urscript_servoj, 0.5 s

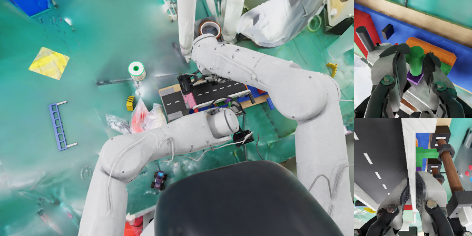R joints 22 -80 -56 -63 -4 -44 46, 512 -198 128, 1 -17 -98, 100 7 0, 7. L joints 8 -106 19 -65 102 -39 -15, 377 -246 102, 31 -45 -84, -6 87 -49, 16. Camera 193 25 1044, 21 -5 -98, -25 -97 0
servoj([0.3768, -1.4034, -0.9718, -1.0946, -0.0759, -0.7724, 0.7973]) # right
rq_move(240) # right
servoj([0.1482, -1.8500, 0.3307, -1.1280, 1.7748, -0.6835, -0.2597]) # left
rq_move(222) # left

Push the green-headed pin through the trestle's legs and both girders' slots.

rq_move(255) # right
servoj([0.1442, -1.8496, 0.3344, -1.1157, 1.7843, -0.6722, -0.2340]) # left
rq_move(229) # left
